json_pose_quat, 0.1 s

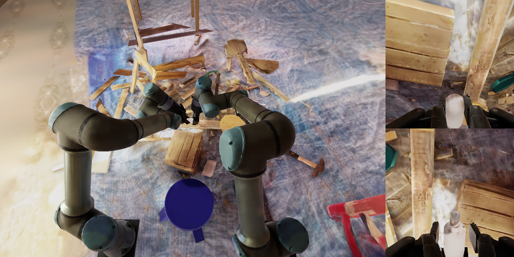R 622 11 168, 1 17 -99, -100 1 0, 45. L 622 51 170, -1 -57 -82, 100 -2 0, 26. Camera -97 -15 1152, 56 3 -83, 1 -100 -3
{"right": {"position": [0.622, 0.011, 0.168], "rotation": [0.063, -0.701, 0.708, 0.059], "gripper": 0.045}, "left": {"position": [0.622, 0.051, 0.170], "rotation": [0.210, 0.682, 0.667, -0.213], "gripper": 0.026}}

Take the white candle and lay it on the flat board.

{"right": {"position": [0.622, 0.009, 0.178], "rotation": [0.062, -0.701, 0.708, 0.059], "gripper": 0.065}, "left": {"position": [0.623, 0.058, 0.170], "gripper": 0.000}}
